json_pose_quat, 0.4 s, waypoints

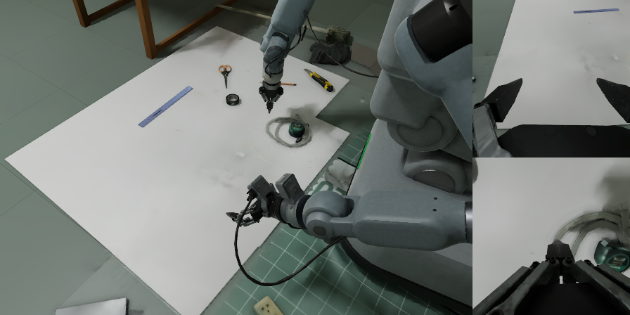R 428 -208 59, -2 1 -100, -93 -37 1, 0. L 299 342 228, 77 -20 -60, -25 -97 0, 101. Camera 56 864 1064, 29 -59 -75, -90 -44 0
{"right": {"position": [0.428, -0.208, 0.059], "rotation": [0.000, -0.829, 0.559, 0.011], "gripper": 0.000}, "left": {"position": [0.299, 0.342, 0.228], "rotation": [0.055, 0.887, -0.115, 0.443], "gripper": 0.101}}

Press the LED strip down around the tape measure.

{"right": {"position": [0.440, -0.190, 0.051], "rotation": [0.001, -0.806, 0.592, 0.005]}}
